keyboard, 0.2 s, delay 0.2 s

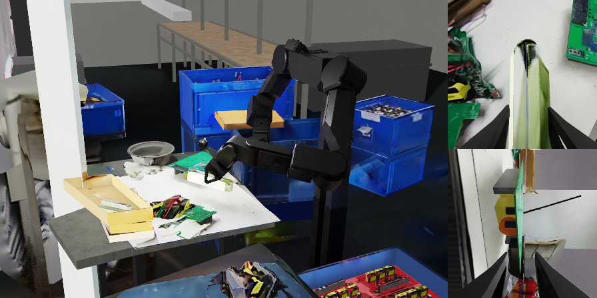R 15 731 1943, -83 3 -55, -2 -100 -2, 31. L -47 694 1608, -49 80 35, 45 -11 89, 43. Camera 793, 0 34 94, 100 0 0

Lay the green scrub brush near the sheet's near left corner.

L> d14 f4 s10 k1 e2 x43
